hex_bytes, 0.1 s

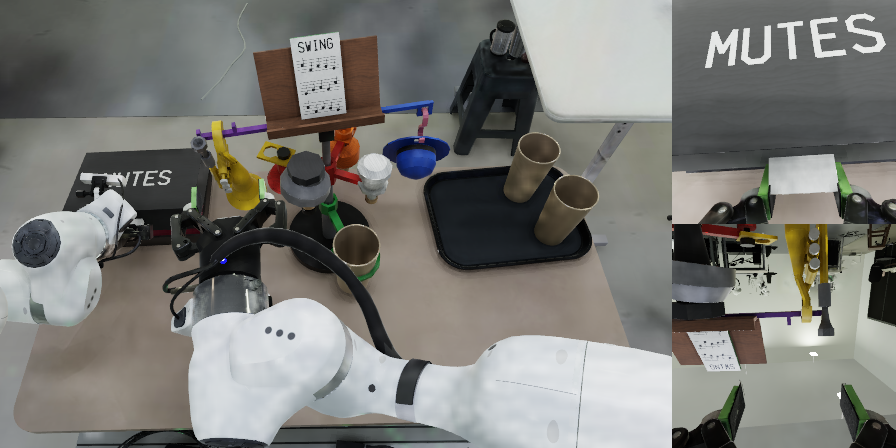R -154 560 421, -13 7 99, -99 2 -14, 87. L -440 901 560, -1 82 58, 100 0 2, 51. Camera 982, -1 84 54, 100 1 0

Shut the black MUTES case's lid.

80080080080080080000A7E380081D800800800E0C
